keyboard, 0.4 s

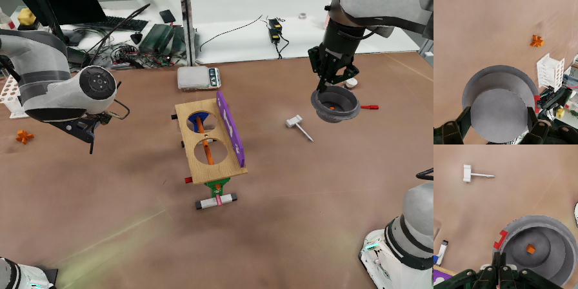R 264 461 548, -2 100 -1, 61 1 -79, 4. L -414 610 609, -51 70 49, -76 -63 11, 72. Camera 857, 0 79 62, 100 0 0

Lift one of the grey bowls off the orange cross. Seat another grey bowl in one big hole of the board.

R> a46 f3 s4 q1 x4 L> d22 r5 s5 k1 e4 j2 x40
